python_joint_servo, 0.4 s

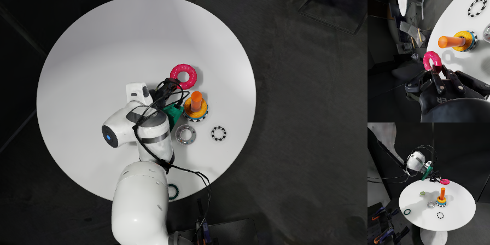R joints 10 22 -15 -116 -86 150 36, 692 -124 230, 52 -61 -60, -35 49 -80, 27. Camera 323 -88 1294, 21 -4 -98, -20 -98 -1
arm.servo_j([0.179, 0.387, -0.266, -2.019, -1.507, 2.611, 0.624])
arm.gripper.move(0.027)

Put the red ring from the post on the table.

arm.servo_j([0.178, 0.601, -0.241, -1.822, -1.464, 2.595, 0.624])
arm.gripper.move(0.000)
